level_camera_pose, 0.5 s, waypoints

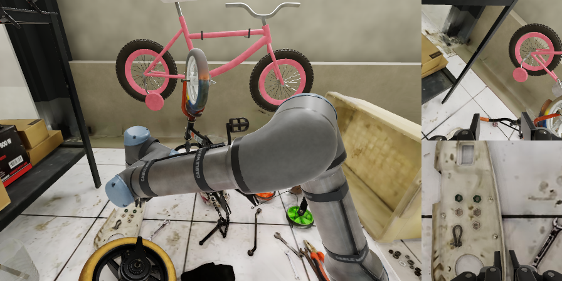R -270 580 620, -16 98 12, 98 17 -5, 12. L -384 -31 515, -18 55 82, 69 -52 50, 48. Camera 705, 0 45 89, 100 0 0
R432645405484598512598517495012 L404492379482555582569448550048

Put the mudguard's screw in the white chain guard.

R478613391493600506599507487012
